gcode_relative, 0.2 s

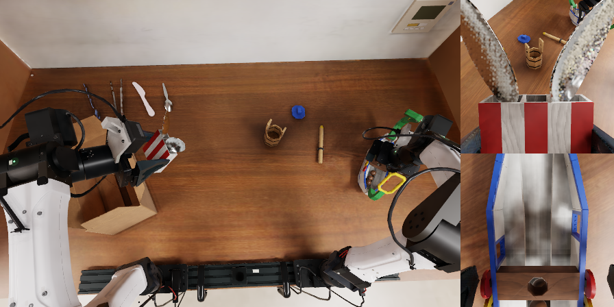R 312 -466 54, 21 -12 -97, -51 -86 0, 93. L 273 178 304, 38 -79 -48, -90 -44 2, 66. Camera 67 31 793, 36 -2 -93, -3 -100 0

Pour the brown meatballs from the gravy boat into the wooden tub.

T1 G91 G1 X0.2 Y-0.3 Z-1.1 A0.0 B0.0 C0.0 S93.4
T2 G91 G1 X0.0 Y0.0 Z0.0 A0.0 B0.0 C0.0 S60.0
